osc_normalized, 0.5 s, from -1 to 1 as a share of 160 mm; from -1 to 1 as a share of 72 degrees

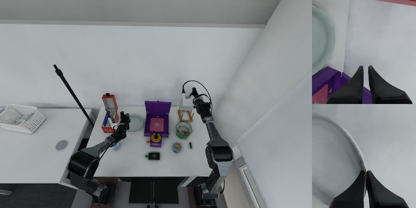R 556 -269 312, 91 2 -41, 39 20 90, 2. L 454 198 184, 93 -3 -36, 36 22 91, 7. Camera -96 -5 934, 66 -1 -75, 1 -100 2

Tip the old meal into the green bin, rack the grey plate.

[0.025, -0.005, -0.264, 0.026, 0.006, -0.006, 1.00, 0.000, 0.000, 0.000, 0.000, 0.000, 0.000, 0.86]
